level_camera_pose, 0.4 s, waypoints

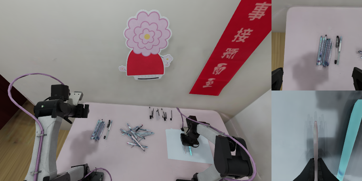R 370 876 259, -3 99 -10, 100 2 -9, 3. L -295 585 343, 1 88 48, 100 1 -4, 90. Camera 896, 2 76 65, 100 -3 0
R592719315497599490600502491003 L426646336501588548600501496090

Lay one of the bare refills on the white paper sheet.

R594719315499600491600501491000
